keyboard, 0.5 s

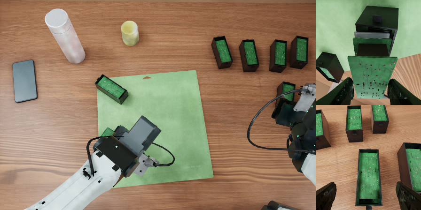R 400 769 294, 21 60 78, 97 0 -26, 71. L -111 771 174, -24 88 41, -57 21 -79, 34. Camera 863, 0 94 35, 100 -1 0

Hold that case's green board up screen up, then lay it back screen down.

L> d3 f1 s7 k1 x11
